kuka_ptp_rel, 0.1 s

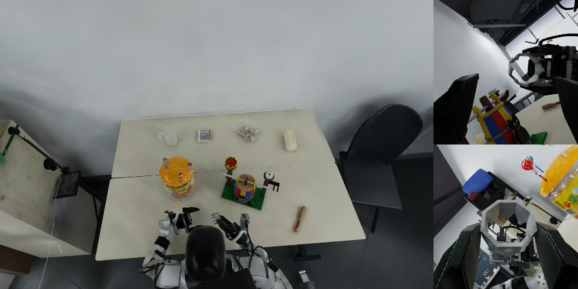R joints 9 -36 18 -38 90 7 34, 195 -37 194, 54 72 44, 62 1 -78, 42. L joints -29 35 -30 13 -53 -65 -72, 204 36 186, -10 -85 51, -74 -27 -61, 66. Camera -106 -13 1159, 57 -3 -82, -5 -100 0

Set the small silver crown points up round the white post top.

R: PTP_REL {A1 -0.99, A2 1.63, A3 1.19, A4 0.09, A5 0.04, A6 -0.02, A7 -0.87}
R: GRIP(0.0)
